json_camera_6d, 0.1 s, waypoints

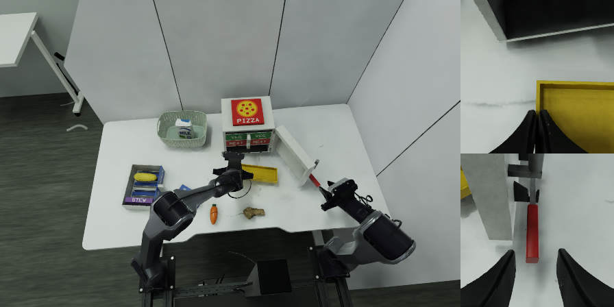R 359 125 991, -37 -38 85, 85 -50 14, 34. L 13 70 1081, 2 -9 100, 99 12 -1, 3. Camera 1038, -2 -48 -88
{"right": {"position": [0.359, 0.125, 0.991], "rotation": [-0.372, -0.774, -0.513, 0.852, -0.504, 0.143], "gripper": 0.034}, "left": {"position": [0.013, 0.070, 1.081], "rotation": [0.118, -0.989, -0.090, 0.993, 0.119, -0.008], "gripper": 0.003}}

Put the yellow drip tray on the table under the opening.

{"right": {"position": [0.360, 0.131, 1.000], "rotation": [-0.305, -0.806, -0.507, 0.852, -0.469, 0.232], "gripper": 0.033}, "left": {"position": [-0.013, 0.054, 1.098], "rotation": [-0.025, -0.985, -0.174, 1.000, -0.028, 0.012], "gripper": 0.000}}
